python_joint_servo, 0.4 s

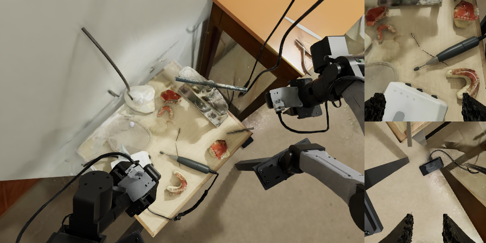R joints -24 66 52 -77 -10 -96, 159 -347 120, 4 16 -99, 95 -31 -1, 29. L joints -41 58 47 -42 18 28, 173 90 171, 23 -61 -76, -96 -28 -6, 71. Camera 145 2 775, 17 -9 -98, -46 -89 0
right.servo_j([-0.417, 1.157, 0.915, -1.351, -0.167, -1.681])
right.gripper.move(0.029)
left.servo_j([-0.711, 1.016, 0.829, -0.729, 0.320, 0.482])
left.gripper.move(0.071)

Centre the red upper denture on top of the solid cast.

finish()
